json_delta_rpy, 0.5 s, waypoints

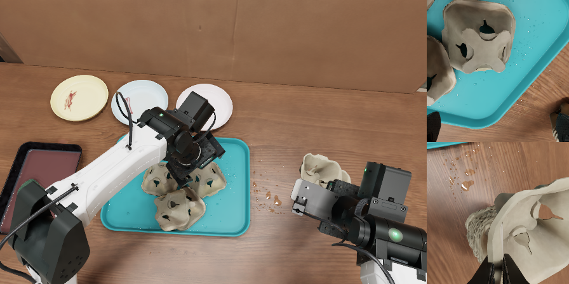R 269 -272 224, 52 9 -85, 84 -25 49, 8. L 357 -9 145, 10 -32 -94, 60 -73 31, 86. Camera 51 -42 847, 47 2 -88, 7 -100 2

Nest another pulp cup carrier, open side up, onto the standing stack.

{"right": {"position": {"x": 16.5, "y": -47.6, "z": -9.8}, "rotation": {"roll": -15.0, "pitch": 7.2, "yaw": 2.7}, "grip": 0.00}, "left": {"position": {"x": 19.9, "y": 0.0, "z": -31.5}, "rotation": {"roll": 15.0, "pitch": 3.0, "yaw": -4.5}}}
